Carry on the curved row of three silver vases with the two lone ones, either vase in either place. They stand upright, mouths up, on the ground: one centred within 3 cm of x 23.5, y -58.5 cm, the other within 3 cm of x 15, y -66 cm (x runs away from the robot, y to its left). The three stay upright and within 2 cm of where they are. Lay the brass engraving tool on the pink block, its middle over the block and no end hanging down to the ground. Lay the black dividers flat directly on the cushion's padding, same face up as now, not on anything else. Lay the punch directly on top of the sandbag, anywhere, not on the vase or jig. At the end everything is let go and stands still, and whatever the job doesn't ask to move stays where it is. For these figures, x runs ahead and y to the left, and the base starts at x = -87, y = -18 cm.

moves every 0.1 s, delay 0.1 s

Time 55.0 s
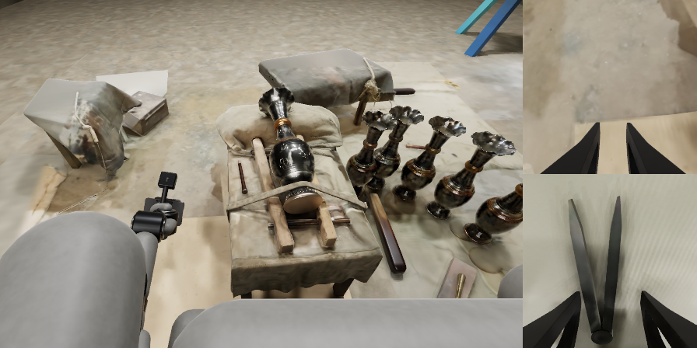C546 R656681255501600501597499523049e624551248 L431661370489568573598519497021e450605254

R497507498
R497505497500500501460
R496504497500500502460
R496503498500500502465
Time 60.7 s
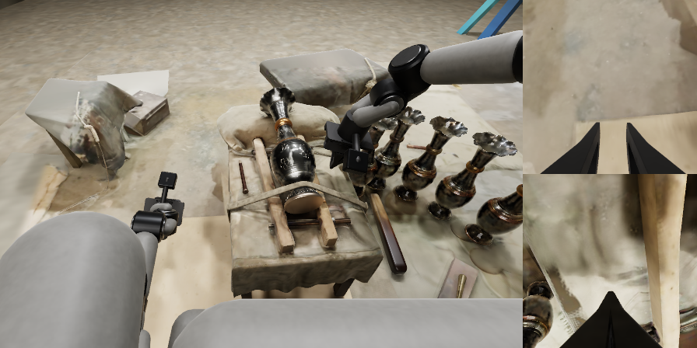C546 R543611361479598502403479511000e591522297 L431661370489568573598519497021e450605254

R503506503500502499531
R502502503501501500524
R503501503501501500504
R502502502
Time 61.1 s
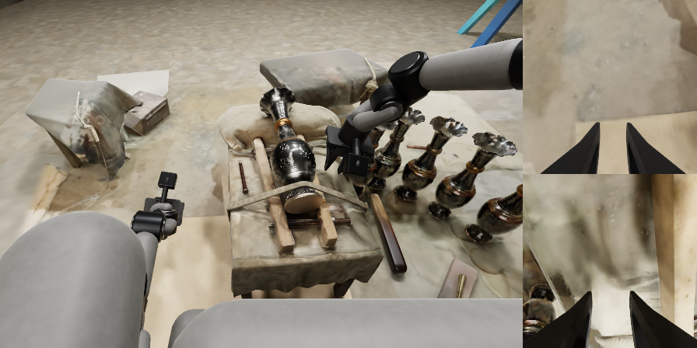C546 R544613361479598502403479512030e592524298 L431661370489568573598519497021e450605254

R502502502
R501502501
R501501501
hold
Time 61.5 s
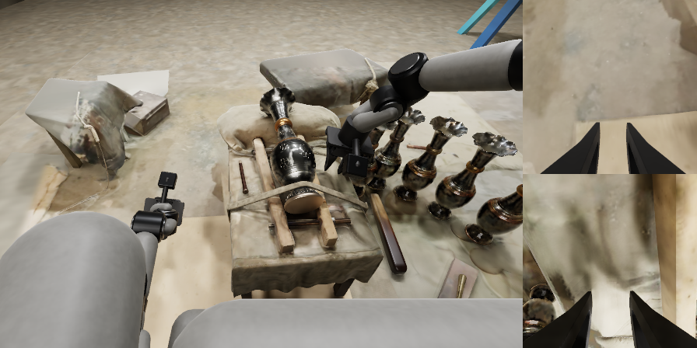C546 R544613361479598502403479513030e592524298 L431661370489568573598519497021e450605254

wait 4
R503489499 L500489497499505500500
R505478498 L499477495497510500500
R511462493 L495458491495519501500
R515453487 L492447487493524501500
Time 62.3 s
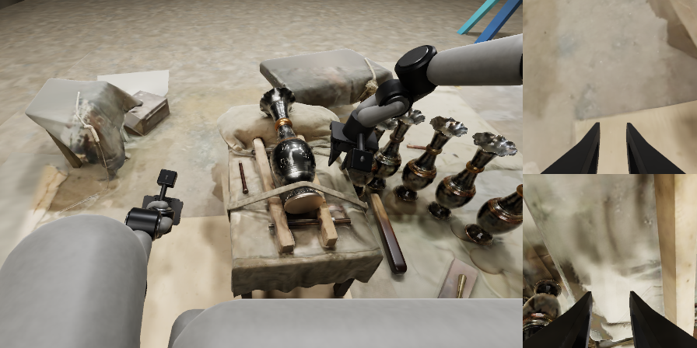C546 R547608361479598503403479514030e594521295 L433656368497570571598517487021e444603252

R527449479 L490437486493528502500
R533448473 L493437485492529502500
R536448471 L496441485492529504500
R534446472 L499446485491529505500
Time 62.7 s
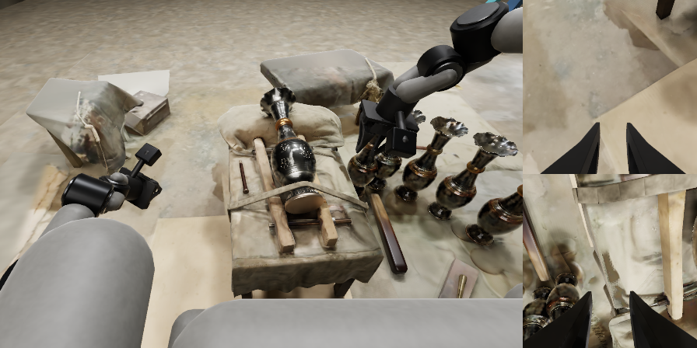C546 R553589353480598503403480514030e597511284 L425630365522577561585516449021e419587250

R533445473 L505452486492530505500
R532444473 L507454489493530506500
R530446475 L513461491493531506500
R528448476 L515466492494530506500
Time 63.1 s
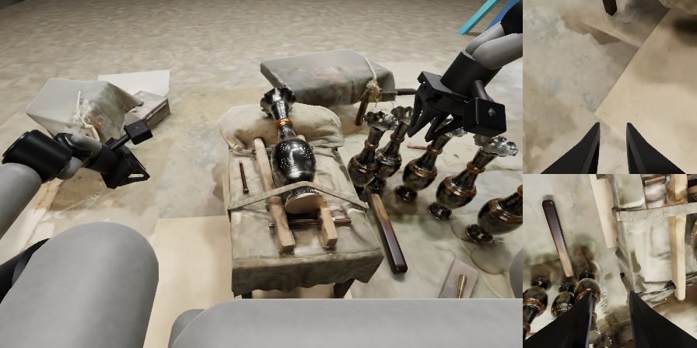C546 R569570342480598502403480516030e605505269 L426612359537584539556514418021e407568251

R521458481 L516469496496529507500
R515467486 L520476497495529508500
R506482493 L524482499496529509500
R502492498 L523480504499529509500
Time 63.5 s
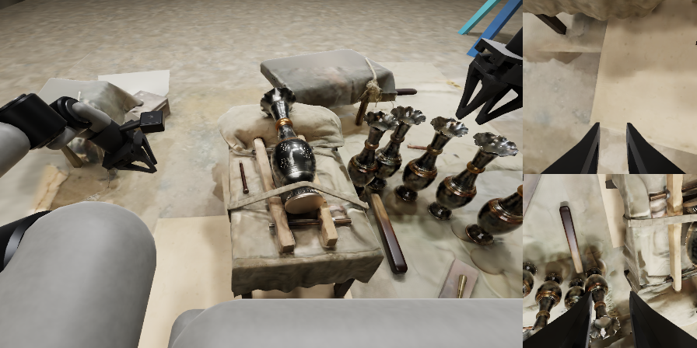C546 R577557334480598503403480515030e606499260 L436603356541590514515509402021e404554258

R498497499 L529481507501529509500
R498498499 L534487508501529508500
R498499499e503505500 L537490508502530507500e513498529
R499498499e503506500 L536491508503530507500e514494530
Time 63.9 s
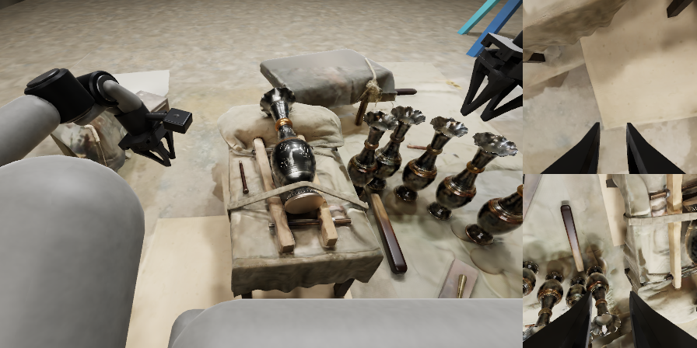C546 R578555334480598503403480515030e606499259 L447599356531595498473506404021e407552268

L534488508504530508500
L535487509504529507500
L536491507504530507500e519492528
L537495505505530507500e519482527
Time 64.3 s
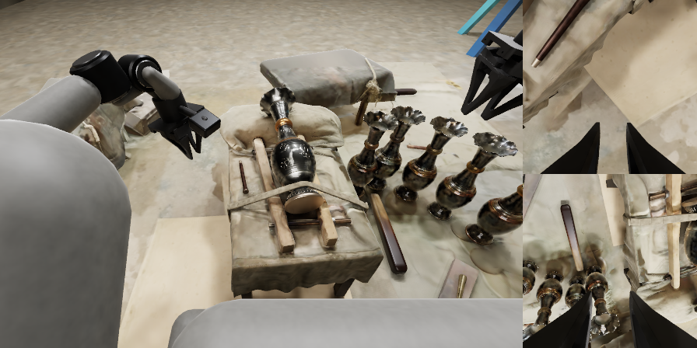C546 R582556334480598503403480513030e612501258 L465597357518598491436505423021e419552278

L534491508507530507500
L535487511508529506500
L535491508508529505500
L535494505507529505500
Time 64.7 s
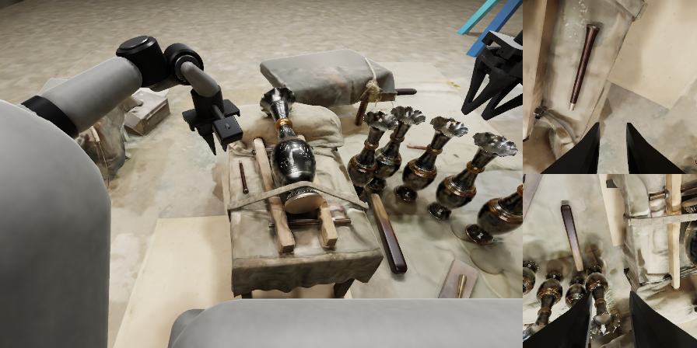C546 R582556334480598503403480513030e612501258 L481595359505600495408502462021e427546288

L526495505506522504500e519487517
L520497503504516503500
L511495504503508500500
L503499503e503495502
